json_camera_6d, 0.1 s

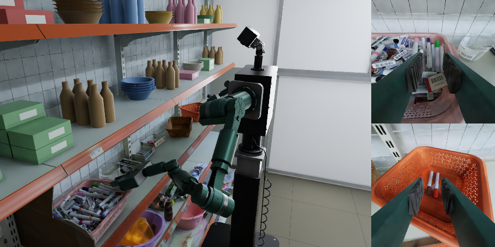R 161 -164 2331, -72 41 56, 48 -29 83, 28. L -305 255 1202, -84 32 44, 33 -33 88, 29. Camera 779, 0 -94 -34
{"right": {"position": [0.161, -0.164, 2.331], "rotation": [-0.503, -0.864, -0.014, 0.482, -0.294, 0.825], "gripper": 0.028}, "left": {"position": [-0.305, 0.255, 1.202], "rotation": [-0.428, -0.888, -0.170, 0.335, -0.331, 0.882], "gripper": 0.029}}

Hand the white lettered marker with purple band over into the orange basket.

{"right": {"position": [0.161, -0.164, 2.331], "rotation": [-0.504, -0.863, -0.014, 0.481, -0.295, 0.825], "gripper": 0.028}, "left": {"position": [-0.308, 0.260, 1.190], "rotation": [-0.434, -0.885, -0.169, 0.325, -0.329, 0.887], "gripper": 0.027}}
